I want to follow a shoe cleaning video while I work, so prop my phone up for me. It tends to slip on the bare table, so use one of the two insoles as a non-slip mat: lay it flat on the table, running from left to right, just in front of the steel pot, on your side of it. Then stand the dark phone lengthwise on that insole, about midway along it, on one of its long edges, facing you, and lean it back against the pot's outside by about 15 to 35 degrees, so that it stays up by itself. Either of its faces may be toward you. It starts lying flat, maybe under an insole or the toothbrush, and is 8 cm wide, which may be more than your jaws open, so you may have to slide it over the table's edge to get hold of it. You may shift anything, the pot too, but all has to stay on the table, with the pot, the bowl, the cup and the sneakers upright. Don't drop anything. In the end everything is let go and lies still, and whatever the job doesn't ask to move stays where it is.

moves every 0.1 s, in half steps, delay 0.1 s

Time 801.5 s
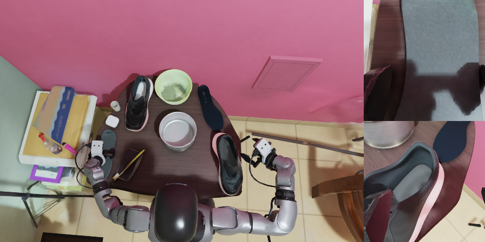C571 R565742309442560555570502571080e580710237 L404784315503576565600501494080e428740248

hold
L505502497498500500484
L507502493498500498484
L509502491496502497474
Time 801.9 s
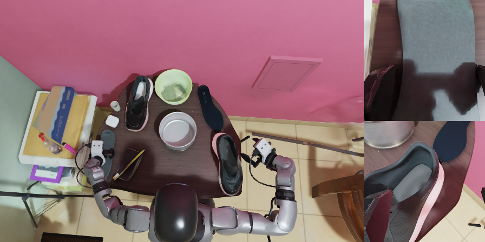C571 R565742309442560555570502571080e580710237 L405784315503576565600501495073e428740248

L511502491497502495476
L511478491496508497475
L512454488498516498475
L524440487500528498490
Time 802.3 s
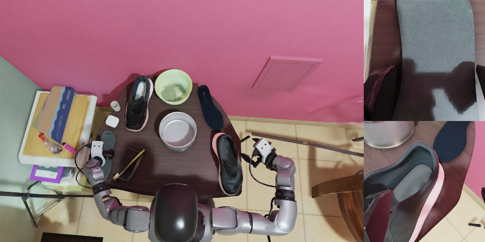C571 R565742309442560555570502571080e580710237 L405782313504578563600501492072e427740247

L538442487503536496490
L544464488501534496490
L544482490503528496490
L542492492503526496490
